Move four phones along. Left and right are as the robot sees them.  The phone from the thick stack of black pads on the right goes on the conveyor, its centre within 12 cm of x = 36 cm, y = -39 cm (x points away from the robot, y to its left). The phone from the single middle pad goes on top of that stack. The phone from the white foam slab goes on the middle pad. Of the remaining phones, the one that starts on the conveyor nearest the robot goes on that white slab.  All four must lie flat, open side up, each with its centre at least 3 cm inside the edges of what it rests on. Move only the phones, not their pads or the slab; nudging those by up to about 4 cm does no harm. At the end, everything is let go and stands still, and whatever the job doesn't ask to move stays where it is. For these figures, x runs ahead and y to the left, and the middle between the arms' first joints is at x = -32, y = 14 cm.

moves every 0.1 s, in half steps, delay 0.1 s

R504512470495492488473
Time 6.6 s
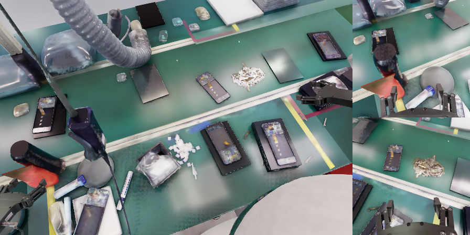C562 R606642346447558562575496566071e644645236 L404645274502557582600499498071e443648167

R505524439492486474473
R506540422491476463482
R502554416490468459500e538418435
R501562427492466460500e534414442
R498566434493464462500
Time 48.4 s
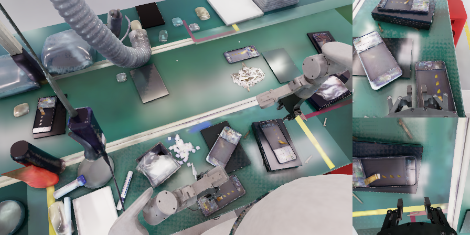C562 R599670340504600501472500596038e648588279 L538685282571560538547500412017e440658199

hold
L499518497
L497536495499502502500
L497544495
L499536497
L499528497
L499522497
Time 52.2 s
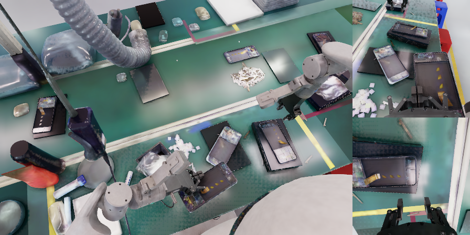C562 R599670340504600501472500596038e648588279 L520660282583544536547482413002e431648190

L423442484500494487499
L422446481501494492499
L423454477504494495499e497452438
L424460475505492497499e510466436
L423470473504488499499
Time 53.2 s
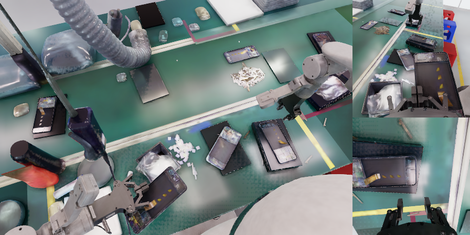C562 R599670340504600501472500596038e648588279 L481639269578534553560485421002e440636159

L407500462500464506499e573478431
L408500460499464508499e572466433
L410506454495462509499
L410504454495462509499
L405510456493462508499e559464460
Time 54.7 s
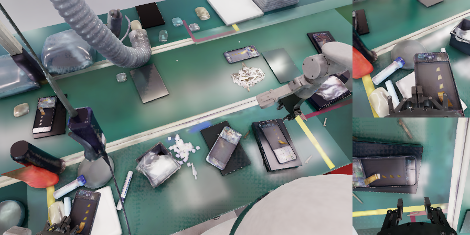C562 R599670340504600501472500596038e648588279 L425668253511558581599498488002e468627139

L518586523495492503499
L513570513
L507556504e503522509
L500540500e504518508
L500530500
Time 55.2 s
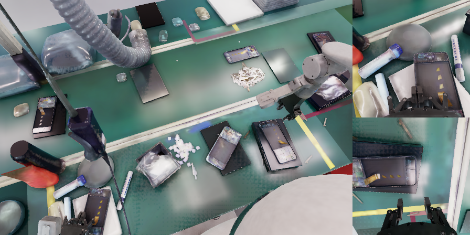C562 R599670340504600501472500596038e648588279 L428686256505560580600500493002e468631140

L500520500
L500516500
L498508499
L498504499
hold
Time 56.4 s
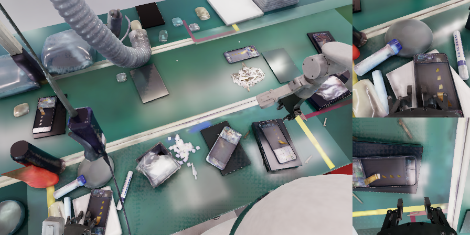C562 R599670340504600501472500596038e648588279 L428690256505560580600500493017e469633141

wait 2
L500488500
L500476500
L502450494
L500434487
L497428472
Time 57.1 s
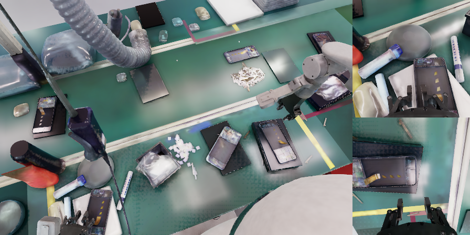C562 R599670340504600501472500596038e648588279 L428683256506560580600500493017e469631140

L497430459
L497460470
L498488487
hold
hold
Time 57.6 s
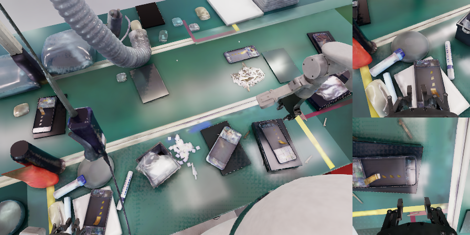C562 R599670340504600501472500596038e648588279 L427672251505560580600500493017e473627137

hold
hold
hold
hold
hold
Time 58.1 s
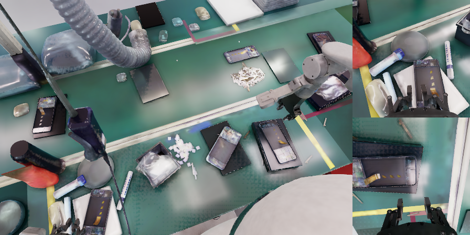C562 R599670340504600501472500596038e648588279 L427672250505560580600500493017e474627137

hold
hold
hold
hold
hold
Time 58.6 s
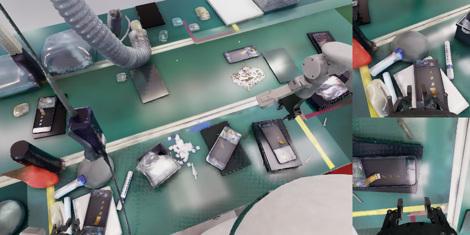C562 R599670340504600501472500596038e648588279 L427672250505560580600500493017e474627137

done
